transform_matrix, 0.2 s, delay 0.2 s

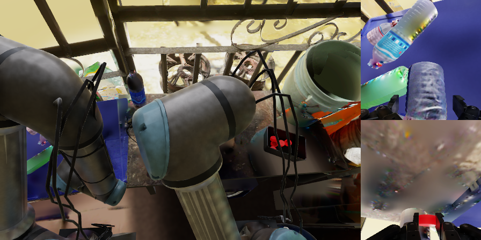R 526 129 52, 65 27 -71, -40 92 -1, 28. L 396 412 -2, 25 52 -82, 37 -83 -41, 83. Camera 78 8 867, 46 -6 -89, -4 -100 5
right matrix: -0.647 -0.400 0.649 0.526 -0.292 0.916 0.273 0.129 -0.704 -0.013 -0.710 0.052; gripper: 0.028
left matrix: 0.892 0.374 0.253 0.396 0.202 -0.832 0.517 0.412 0.404 -0.410 -0.818 -0.002; gripper: 0.083

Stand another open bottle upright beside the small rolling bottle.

right matrix: -0.646 -0.400 0.651 0.531 -0.287 0.917 0.279 0.132 -0.708 -0.006 -0.706 0.036; gripper: 0.000
left gripper: 0.082
